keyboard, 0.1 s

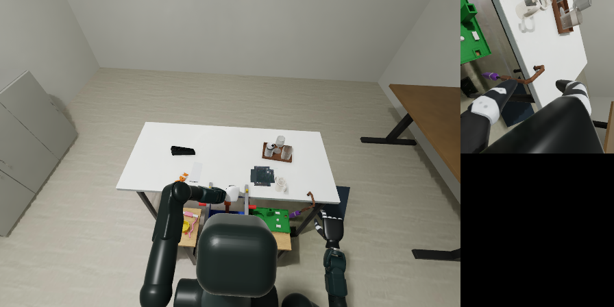R 453 963 395, -7 55 83, 37 -76 53, 44, tips 10 64 189, 25 126 188, 7 87 132, -14 98 127, -34 112 121. L 17 1117 559, -16 94 29, 97 10 22, 46, tips 9 94 187, -1 144 196, 15 94 146, 37 102 140, 57 114 132. Camera 1134, 2 78 62, 100 -2 0

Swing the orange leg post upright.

R> z4 L> r1 w2 z6
